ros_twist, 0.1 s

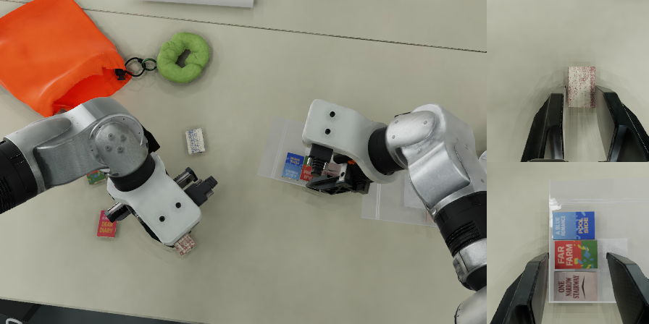R 334 -50 17, 0 59 -81, 100 -4 -3, 41. L 217 94 12, -30 -42 -86, -80 60 -1, 20. Camera 65 -17 689, 36 8 -93, 22 -98 0

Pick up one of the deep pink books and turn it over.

right_twist: {linear: {x: -0.003, y: -0.009, z: 0.065}, angular: {x: 0.01, y: -0.05, z: 0.00}}
right_gripper: {position: 0.046}
left_twist: {linear: {x: 0.003, y: 0.002, z: 0.062}, angular: {x: -0.01, y: 0.03, z: 0.06}}
left_gripper: {position: 0.012}
